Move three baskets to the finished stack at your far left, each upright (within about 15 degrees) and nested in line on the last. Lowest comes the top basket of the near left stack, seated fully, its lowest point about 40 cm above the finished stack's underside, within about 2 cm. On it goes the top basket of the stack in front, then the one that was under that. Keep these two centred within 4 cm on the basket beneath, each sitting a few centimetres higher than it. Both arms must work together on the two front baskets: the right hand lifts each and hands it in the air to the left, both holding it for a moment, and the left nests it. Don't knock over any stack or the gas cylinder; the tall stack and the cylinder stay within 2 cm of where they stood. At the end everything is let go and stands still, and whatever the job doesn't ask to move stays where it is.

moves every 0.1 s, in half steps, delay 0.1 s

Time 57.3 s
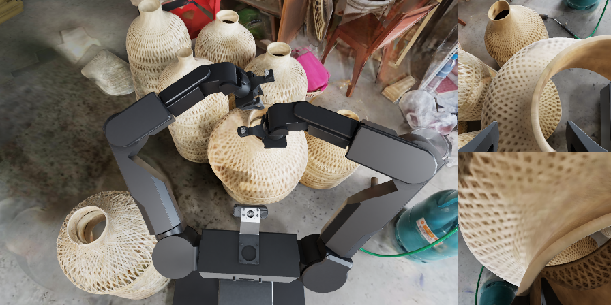C560 R532688370499597522496478597007e596629319 L527673397564575517505518402049e431649352

L526534499
L529534492
L525532491
L518528496
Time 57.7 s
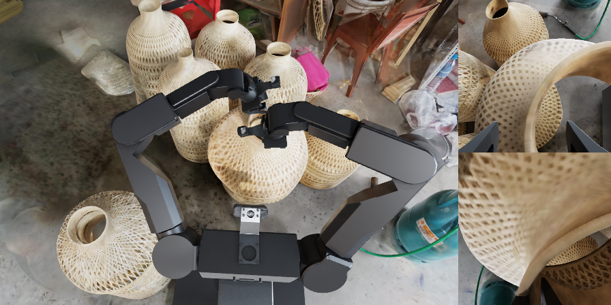C560 R532688370499597522496478597007e596629319 L532678398563575518505519402049e433651355

L512526498
L512526498
L510524497
L510524497
